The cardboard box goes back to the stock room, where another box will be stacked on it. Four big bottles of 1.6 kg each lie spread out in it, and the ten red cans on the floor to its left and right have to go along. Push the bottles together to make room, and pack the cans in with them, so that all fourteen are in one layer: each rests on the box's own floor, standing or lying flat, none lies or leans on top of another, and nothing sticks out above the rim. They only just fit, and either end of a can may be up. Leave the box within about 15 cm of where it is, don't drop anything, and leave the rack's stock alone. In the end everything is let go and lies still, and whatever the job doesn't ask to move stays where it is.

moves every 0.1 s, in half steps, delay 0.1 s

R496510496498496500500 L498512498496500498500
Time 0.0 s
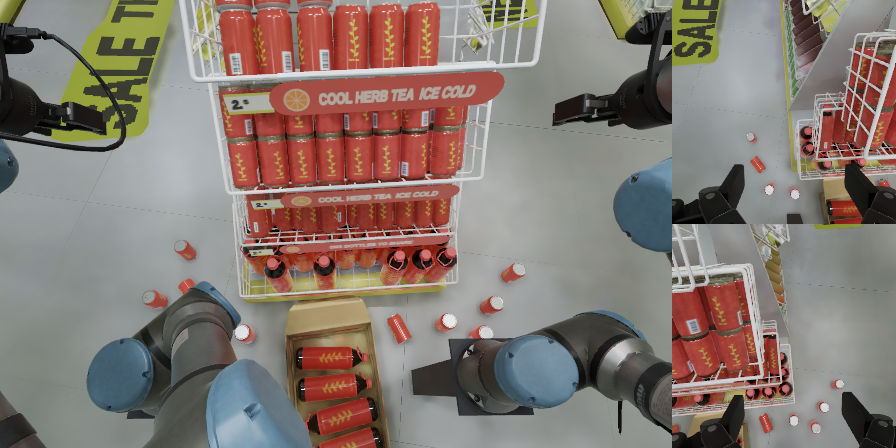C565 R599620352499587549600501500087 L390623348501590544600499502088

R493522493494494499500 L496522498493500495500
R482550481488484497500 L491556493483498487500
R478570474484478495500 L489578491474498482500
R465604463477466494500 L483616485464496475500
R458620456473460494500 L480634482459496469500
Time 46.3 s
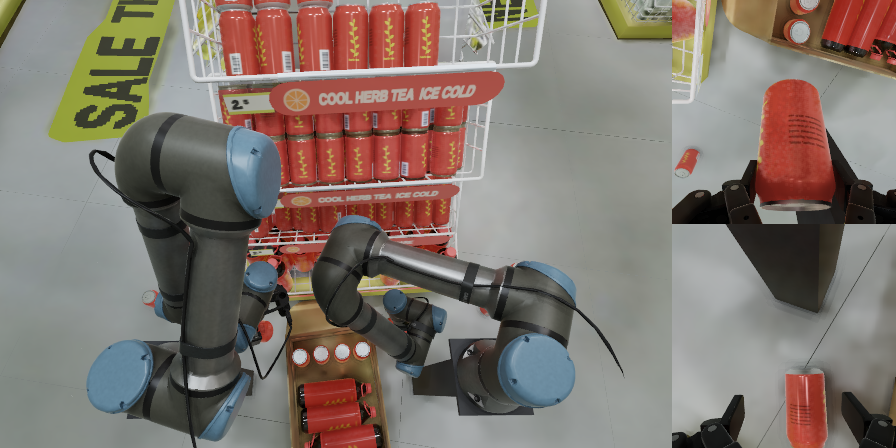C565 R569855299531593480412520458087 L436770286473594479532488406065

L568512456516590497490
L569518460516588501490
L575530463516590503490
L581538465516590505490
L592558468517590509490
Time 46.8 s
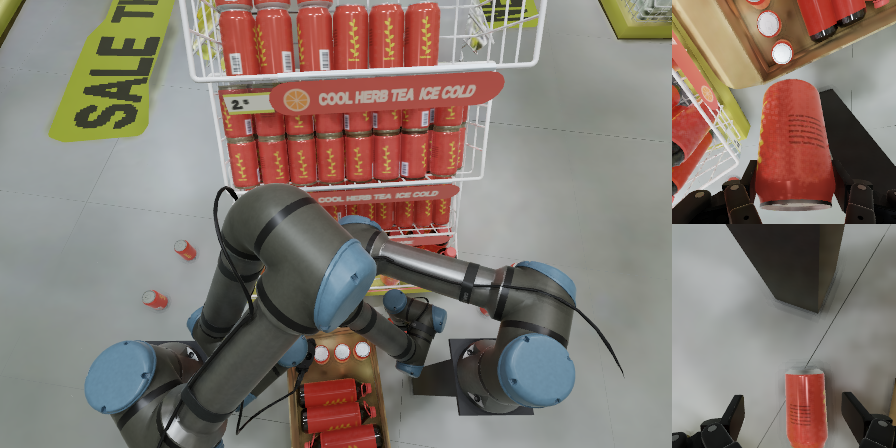C565 R569855299531593480412520458087 L453774277471595513463501407065

L600570471519588512490
L608588472523582514490
L610598474525578514490
L605614479527566516490
L599620483527558516490
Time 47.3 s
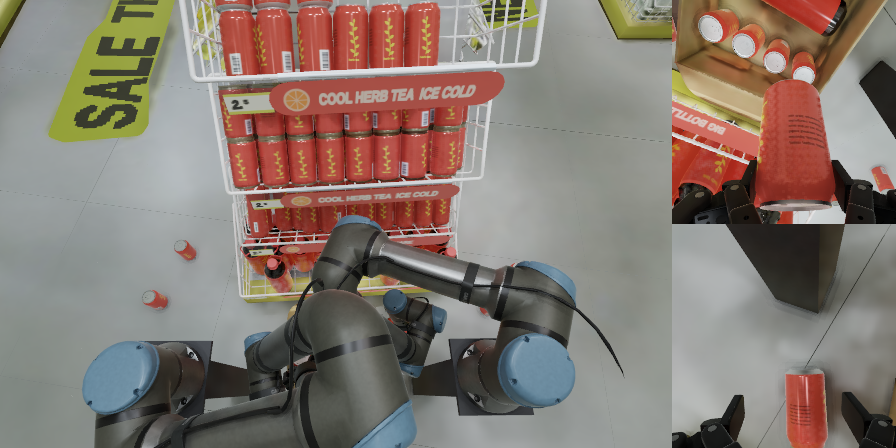C565 R569855299531593480412520458087 L477792271482588545414508450065

L585626488527546516490
L574626493525540516490
L548614496522530516490
L528600498519524514490
L508568499513516511490
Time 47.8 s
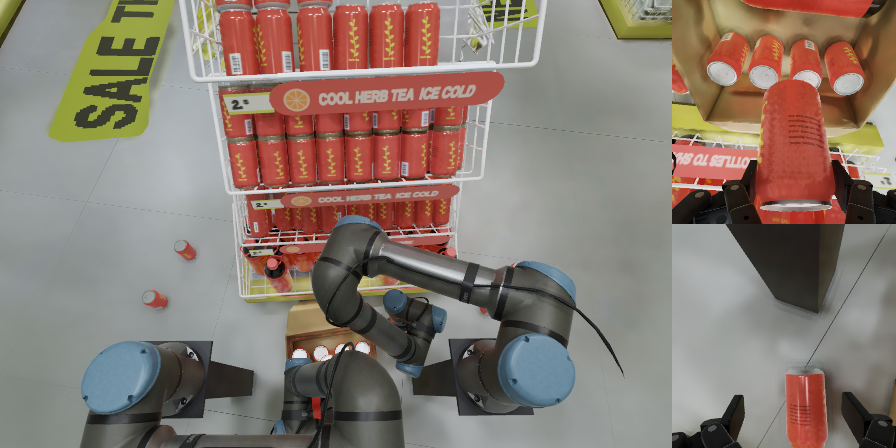C565 R569855299531593480412520458087 L494818269491575565402504482065

L504548500509512509490
L498520500505506506490
L498510500
L496502500
hold
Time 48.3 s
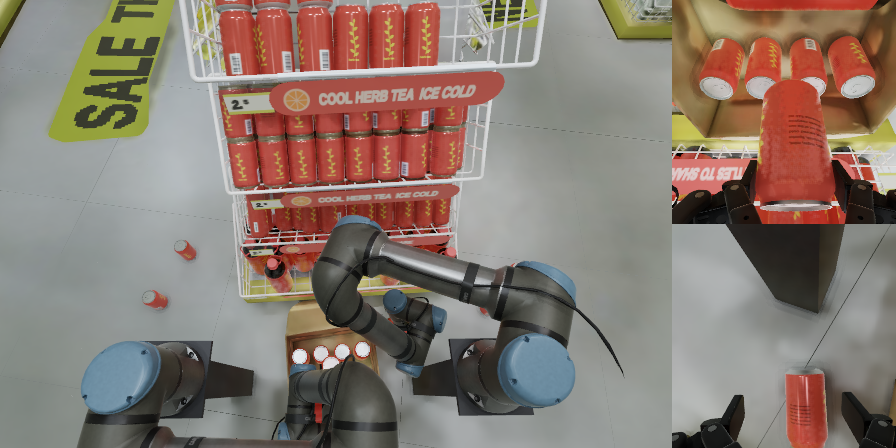C565 R569855299531593480412520458087 L495826269492571570401500489065

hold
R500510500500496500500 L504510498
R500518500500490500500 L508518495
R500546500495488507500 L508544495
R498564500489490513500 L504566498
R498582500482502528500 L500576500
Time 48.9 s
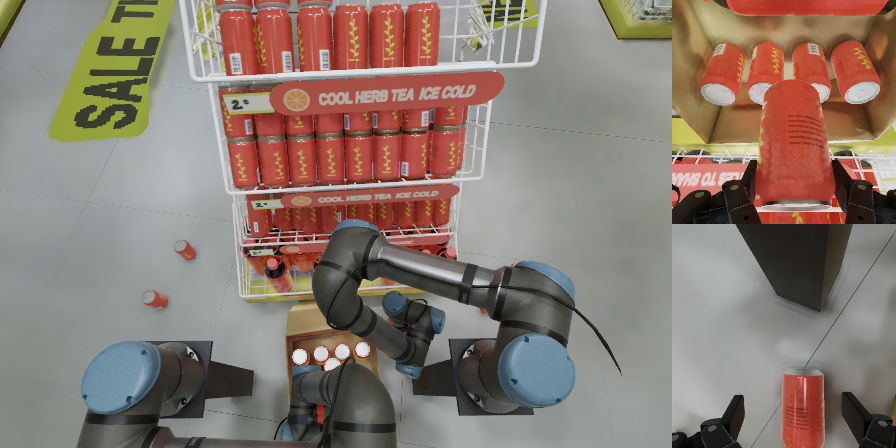C565 R569860299530593480414518453087 L497831268492571570401500489065

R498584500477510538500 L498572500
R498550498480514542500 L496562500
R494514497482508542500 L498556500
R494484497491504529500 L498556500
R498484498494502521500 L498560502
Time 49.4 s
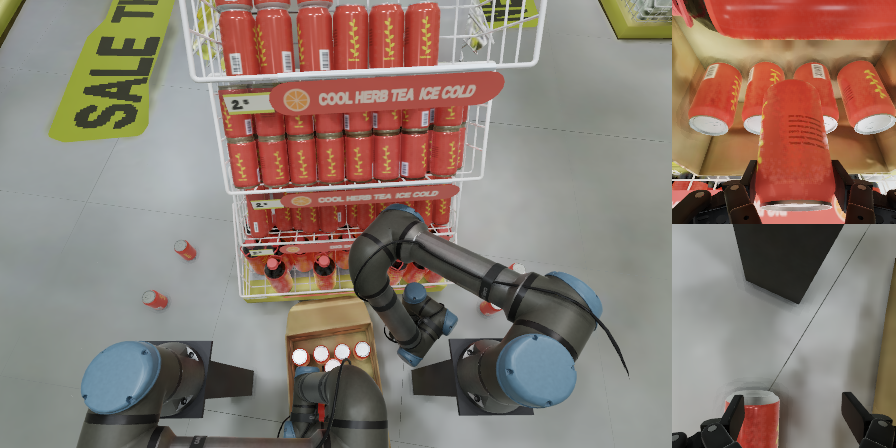C565 R568872298502594466411486457087 L497846268492571570401500489065

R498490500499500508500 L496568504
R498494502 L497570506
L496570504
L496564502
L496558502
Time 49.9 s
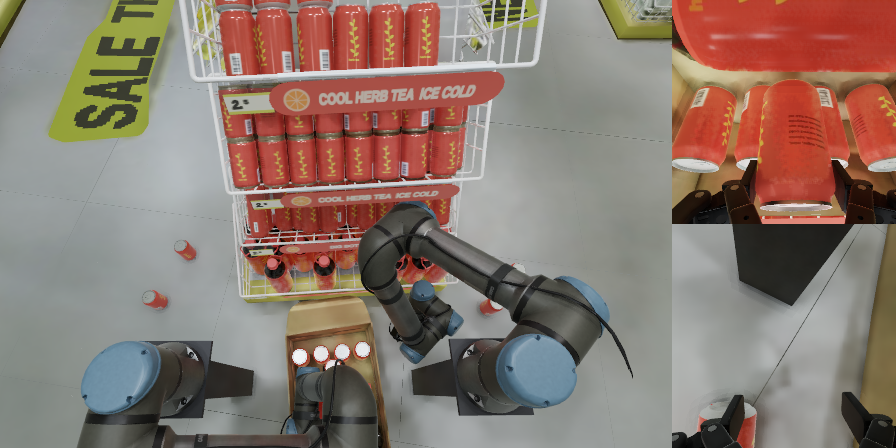C565 R567870298496593464412480458087 L497861269492571570401500489065

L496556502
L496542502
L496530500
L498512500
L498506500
